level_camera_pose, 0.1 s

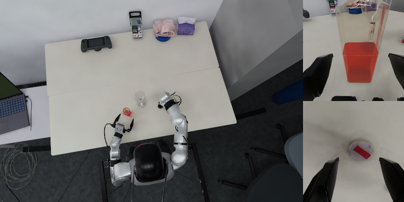R 78 1193 273, 1 100 1, -82 1 -57, 55. L -155 1162 182, 37 15 92, 93 0 -37, 80. Camera 1238, 0 97 24, 100 0 0
R520798318501600501418501443055 L461791295537515592593500463080

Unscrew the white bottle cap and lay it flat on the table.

R519795317500600499418500442055 L460789292538515591593499462081
